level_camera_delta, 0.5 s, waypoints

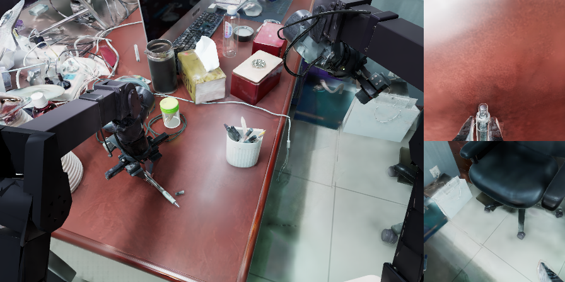R 326 368 509, 80 51 33, 30 15 -94, 87. L -160 593 402, 6 100 -7, 71 0 71, 12. Camera 606, 0 76 65, 100 0 0

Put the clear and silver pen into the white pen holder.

R500500500500500500501 L528418502518510506488
